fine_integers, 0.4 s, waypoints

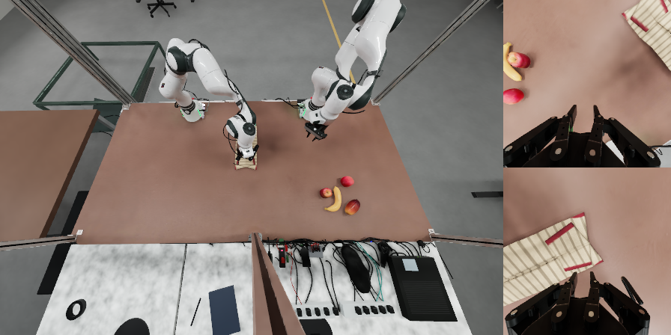R 450 -95 103, 1 -21 -98, 92 -39 9, 31. L 374 384 243, 0 0 -100, -70 -72 0, 39. Camera 877 -12 1040, -35 1 -94, 1 100 0
44953,-9481,10304,24663,16229,-1616,3066,37397,38430,24270,-29100,11812,85,3851

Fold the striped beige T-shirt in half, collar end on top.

48799,-10547,9266,21057,22822,-689,3050,37407,38437,24274,-29089,11820,88,3806
